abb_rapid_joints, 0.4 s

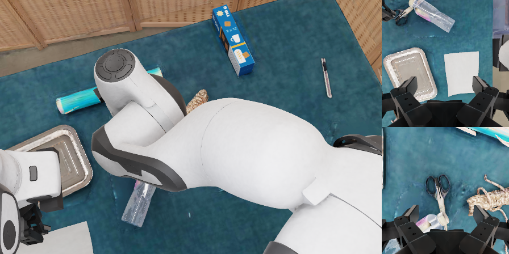R joints 27 19 5 -120 -2 139 -35, 494 56 115, -1 0 -100, 39 -92 0, 85. L joints -1 -41 0 -153 0 111 46, 325 243 303, -2 -1 -100, -100 3 2, 85. Camera 169 3 995, 33 -8 -94, -23 -97 0
T_ROB_R: MoveAbsJ [27.2,19.2,4.6,-120.4,-1.8,139.2,-35.1], vmax, fine, tool0;
T_ROB_R: g_MoveTo 85.0;
T_ROB_L: MoveAbsJ [-0.9,-40.8,0.2,-153.3,-0.3,111.4,45.9], vmax, fine, tool0;
T_ROB_L: g_MoveTo 84.9;

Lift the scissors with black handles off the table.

T_ROB_R: MoveAbsJ [29.2,25.3,4.3,-116.0,-3.1,140.9,-41.6], vmax, fine, tool0;
